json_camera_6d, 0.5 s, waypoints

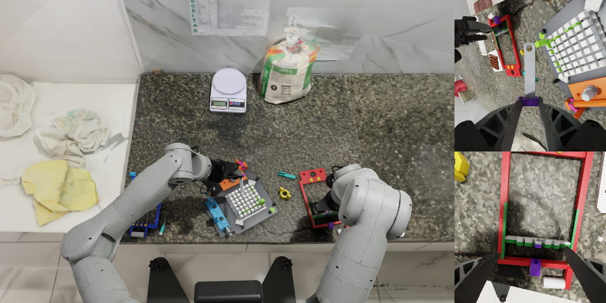R 354 201 1218, -2 42 91, 95 -26 14, 80. L 40 79 1137, 69 17 70, -72 26 64, 23. Camera 1236, 2 -47 -88
{"right": {"position": [0.354, 0.201, 1.218], "rotation": [-0.296, -0.868, 0.399, 0.955, -0.260, 0.143], "gripper": 0.080}, "left": {"position": [0.040, 0.079, 1.137], "rotation": [0.079, 0.951, -0.300, -0.719, 0.263, 0.643], "gripper": 0.023}}

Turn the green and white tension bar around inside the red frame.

{"right": {"position": [0.366, 0.206, 1.224], "rotation": [-0.192, -0.870, 0.454, 0.981, -0.159, 0.111], "gripper": 0.080}, "left": {"position": [0.041, 0.080, 1.138], "rotation": [0.079, 0.950, -0.301, -0.720, 0.263, 0.642], "gripper": 0.011}}
